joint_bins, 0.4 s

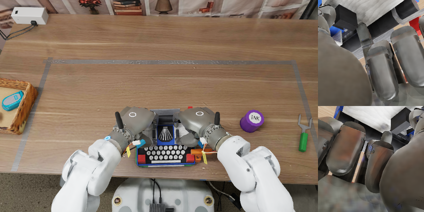R joints -67 -35 -24 -136 -59 -22 48, 419 -39 102, 0 18 -98, -100 -3 -1, 31, tips -63 -143 230, -60 -185 232, -30 -138 134, -6 -138 134, 8 -149 123. L joints 73 19 20 -133 74 8 -45, 416 37 98, 0 -18 -98, 100 3 0, 31, tips -65 145 221, -66 188 222, -35 150 122, -17 156 123, 5 158 114. Camera 182 13 778, 44 1 -90, 1 -100 -1

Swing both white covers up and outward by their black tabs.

128 128 128 128 128 128 128 44 130 125 127 130 133 127 128 128 128 128 128 128 128 128 128 128 128 128 128 128 128 128 44 130 131 127 130 124 127 128 128 128 128 128 128 128 128 128
